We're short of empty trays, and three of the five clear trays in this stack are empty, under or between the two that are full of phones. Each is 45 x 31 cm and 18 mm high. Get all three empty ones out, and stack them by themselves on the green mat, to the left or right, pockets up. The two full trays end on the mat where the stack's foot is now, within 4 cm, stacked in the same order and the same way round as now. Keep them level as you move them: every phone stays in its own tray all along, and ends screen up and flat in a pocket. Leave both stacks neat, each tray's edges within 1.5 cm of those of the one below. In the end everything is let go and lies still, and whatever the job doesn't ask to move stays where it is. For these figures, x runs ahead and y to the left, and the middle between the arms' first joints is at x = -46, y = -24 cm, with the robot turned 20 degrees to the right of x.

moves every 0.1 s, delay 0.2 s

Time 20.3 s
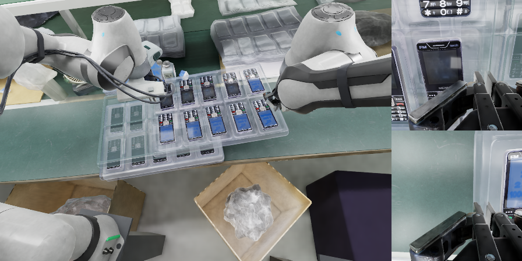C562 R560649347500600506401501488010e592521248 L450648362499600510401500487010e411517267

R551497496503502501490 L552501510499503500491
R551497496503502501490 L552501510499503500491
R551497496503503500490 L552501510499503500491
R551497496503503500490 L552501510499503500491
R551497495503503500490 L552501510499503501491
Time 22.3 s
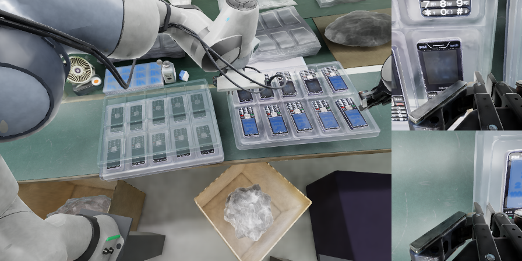C562 R629654344500600507400500494010e606521246 L520654368500600509400500495010e437537293

R505538506 L504537509
R505530505 L504529508
R506523505 L505522507
R506518505502501498490 L505517507
R507515504502501497490 L505514506
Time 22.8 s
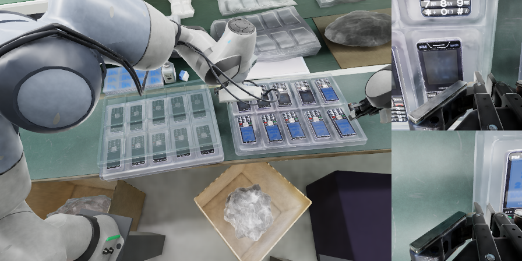C562 R629669345498600507400498495010e610526255 L520669369499600507400499495010e441544298

R506513504502501497490 L505512506
R506513504501501497490 L505512506
R505513504 L504511506
R505513504 L504511506
R505513503 L504510506
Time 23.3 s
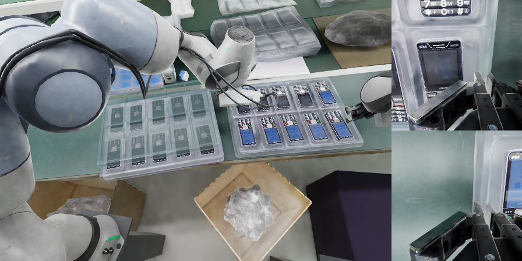C562 R629673345498600508400498494010e611529258 L520673369499600508400500494010e442546299

R505510503 L504508506
R505507503 L504505507
R505505503501501498490 L504503507
R505504502 L504503507
R505504502 L504503506
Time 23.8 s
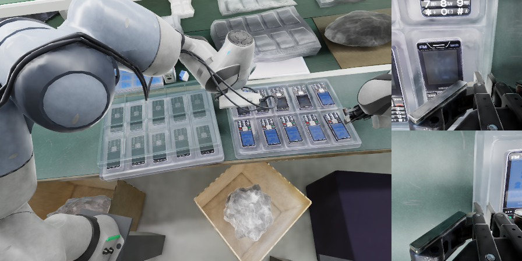C562 R629675345498600508400498494010e612530260 L520675369499600508400499494010e443548300

R504504501 L504503506
R504504501 L503502506
R503503500 L502502504
L501501503
L500501502
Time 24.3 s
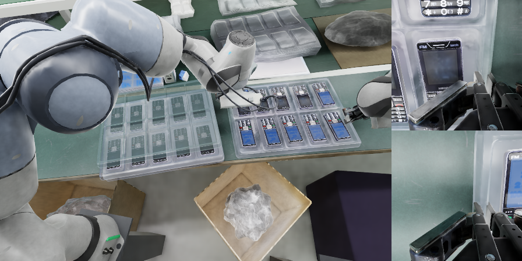C562 R630676346499600509400500495010e612530260 L521675370499600509400499494010e444548300

L500501502
L500501502
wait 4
R499499499500500500514 L499501500499501500515
R499499499500500500514 L498501500499501500515
R499499499500500500514 L498501500499500500515
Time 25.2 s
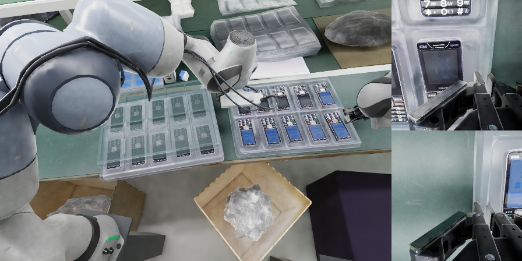C562 R630676346500600509400500495010e612530260 L522675370499600509400500495010e444549300

R499500499500500500507 L499501498
R497500498 L501501496
R496501498 L501500495
R497501498 L502499495
R497501497 L502499495
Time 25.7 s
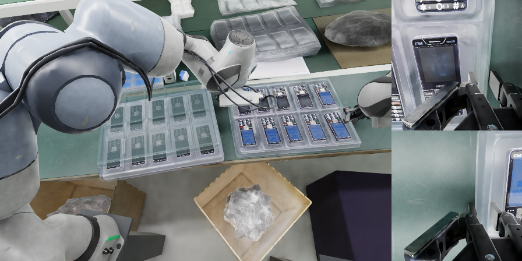C562 R631676346500600509400500496024e612530260 L521676372499600509400499496025e444549300

R498501497 L502499495
R499501497 L501499496
R499501497 L500499497
R499494498 L499490498
R499487498 L498481498
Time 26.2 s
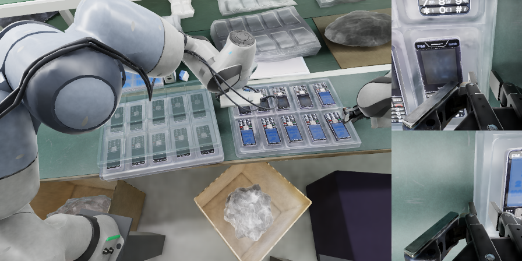C562 R630676346500600509400500495024e612530260 L522676371499600509400500496025e444549300

R499476499 L497466499
R499465498 L494454498
R498463497 L487446497
R498464495 L480443495
R497475494 L469450492
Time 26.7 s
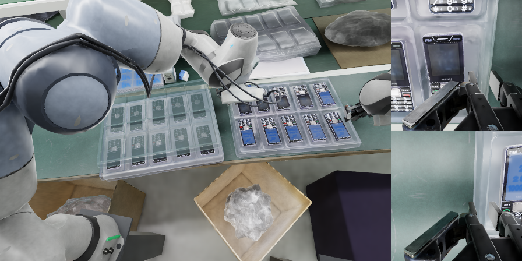C562 R631672347501600509400501495024e611529258 L523669371500600508400500494025e443546299

R497485493 L459457489499501501500
R497493494 L450469486498500501514
R497497495 L444477484497500501514
R497498496 L441486483497500501513
R497497496 L440490483
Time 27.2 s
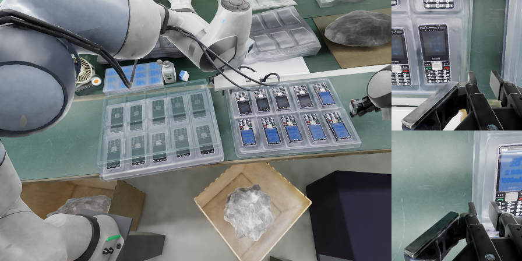C562 R631665346502600509400502495024e609525254 L513653371500600507400501492038e435536293

R498497497 L441493483499500500500
R499496498 L443494483
R500496499 L444494483499500499500
R500497499 L444494484
L444493485500500500500
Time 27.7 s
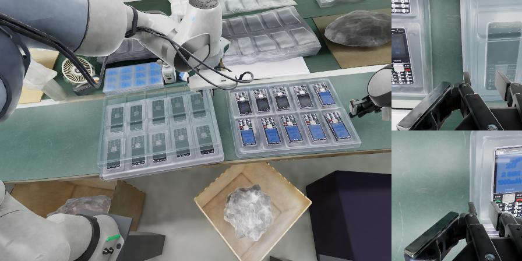C562 R630664346500600509400500496024e609525253 L495653368499600504401499490039e427529288

L443493486500500500500
L443493486500500499500
L446493486500500499500
L458493489
L463493489
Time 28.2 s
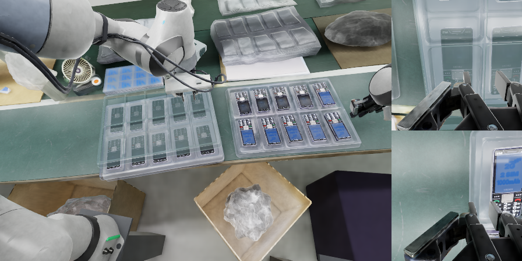C562 R630664345500600508400500495024e609525253 L476653365499600500401499487039e420524282

L468493490502500499500
L470493490
L471494491
L477493493501501500500
L480493493
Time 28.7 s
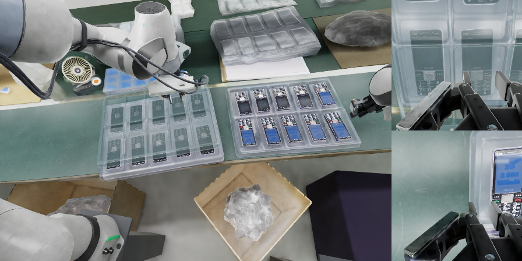C562 R630664345500600508400500495024e609525253 L466652363499600499401499486039e417521278

L482493494
L482494493
L481494493
L481494493
L481493493501500499500
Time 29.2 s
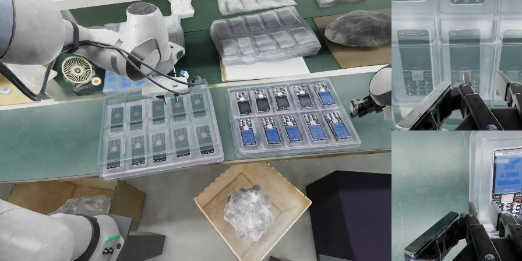C562 R630664345500600508400500495024e609525253 L462652362499600499401499486039e415520277

L485493493
L487493494
L490494494
L491494495
L492494495
